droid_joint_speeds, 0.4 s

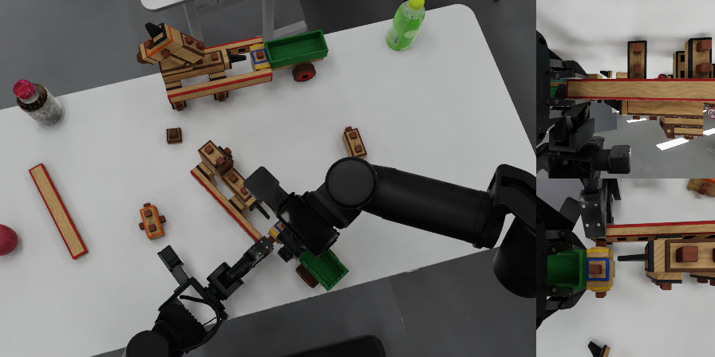R joints -56 -24 79 -83 -132 61 -71, 370 -49 80, 1 0 -100, 49 -87 0, 52. L joints -1 29 -35 -80 100 31 -30, 378 18 80, 48 -87 0, 0 0 100, 31. Camera 239 46 1045, 27 -7 -96, -25 -97 0

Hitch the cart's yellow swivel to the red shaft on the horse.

[0.01, 0.00, 0.00, -0.02, 0.03, 0.00, 0.03, 0.90, 0.00, 0.00, 0.00, 0.00, 0.00, 0.00, 0.00, 1.00]
